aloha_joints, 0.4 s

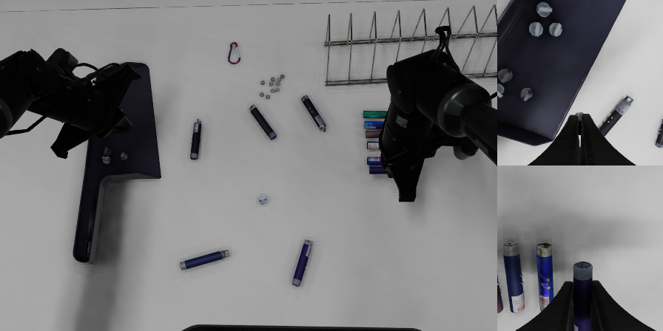R joints 22 121 -83 -1 59 112, 366 -163 48, -4 -2 -100, -100 0 4, 12. L joints 1 112 -74 -25 44 -23, 422 247 88, 25 -27 -93, 60 -71 37, 2. Camera 0 -18 863, 41 8 -91, 3 -100 -8
[0.019, 1.962, -1.289, -0.438, 0.763, -0.408, 0.02, 0.379, 2.118, -1.453, -0.009, 1.032, 1.956, 0.12]

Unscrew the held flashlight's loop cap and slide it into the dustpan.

[-0.011, 2.136, -1.531, -0.053, 0.942, -0.055, 0.00, 0.364, 2.169, -1.428, -0.033, 0.954, 1.970, 0.00]
